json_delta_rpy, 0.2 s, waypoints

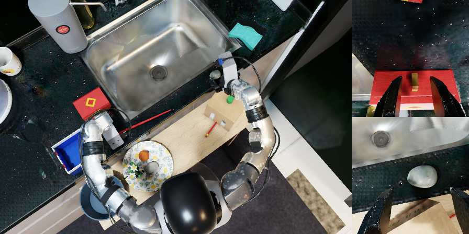R 408 -267 56, 71 7 -70, 9 -100 -1, 67. L 408 199 31, 45 15 -88, -27 96 3, 32. Camera 4 45 1070, 29 -10 -95, -33 -95 0

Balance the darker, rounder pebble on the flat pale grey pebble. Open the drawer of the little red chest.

{"right": {"position": {"x": 3.7, "y": -1.8, "z": 7.7}, "rotation": {"roll": -0.1, "pitch": -1.9, "yaw": -0.1}}, "left": {"position": {"x": 3.4, "y": -0.8, "z": 7.8}, "rotation": {"roll": -0.9, "pitch": -1.3, "yaw": 0.4}, "grip": 0.40}}
